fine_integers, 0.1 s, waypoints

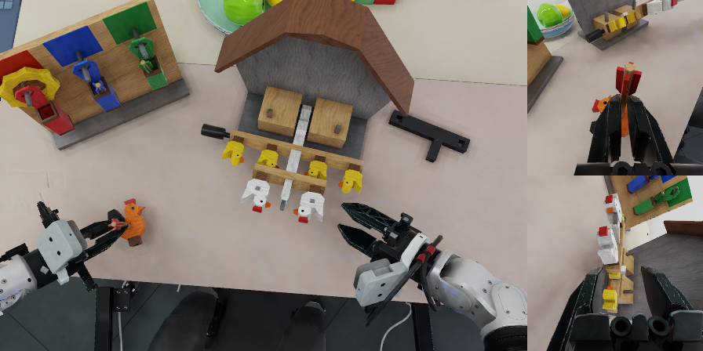R 253 -154 149, 49 79 -36, 57 2 82, 37. L 226 166 102, 58 -72 -38, -79 -61 -7, 6. Camera 141 -49 820, 24 2 -97, 7 -100 0
25260,-15371,14862,12857,22203,17573,3654,22589,16557,10176,20376,-10641,14068,611

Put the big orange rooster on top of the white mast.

25980,-12164,18525,13653,22646,18024,3746,23192,15158,11103,19433,-11737,15871,0
